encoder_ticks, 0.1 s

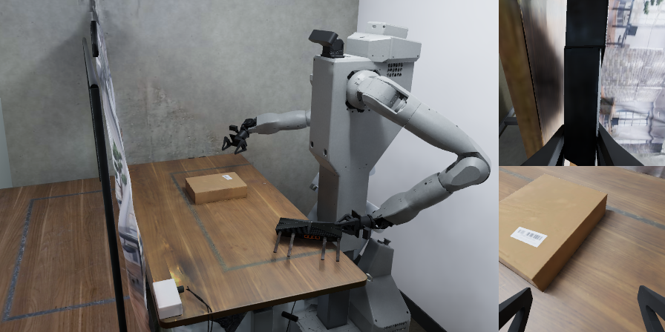R joints 41 -38 -39 97 -27 -7 57, 355 -585 150, 75 46 -48, 53 -85 0, 88. L joints -52 42 -31 -108 126 -33 58, 155 218 44, 100 -5 1, -1 1 100, 24. Camera 1067 1629 908, -33 -88 -34, -94 35 0
2514,1620,1607,3153,1739,1969,2694,88,1458,2521,1694,815,3481,1669,2705,24

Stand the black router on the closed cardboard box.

2514,1620,1607,3153,1739,1969,2694,89,1464,2526,1689,805,3468,1669,2690,0
